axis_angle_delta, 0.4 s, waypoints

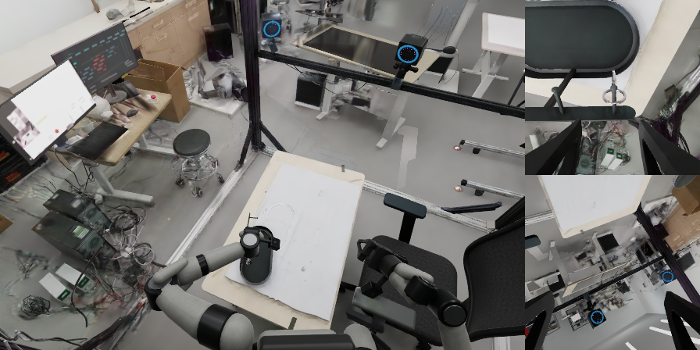R 282 -252 501, 79 12 -60, 23 85 47, 89. L 406 135 247, 2 9 -100, -99 13 -1, 46. Camera -89 72 1293, 65 1 -76, -2 -100 -2

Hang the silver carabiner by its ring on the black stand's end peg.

done
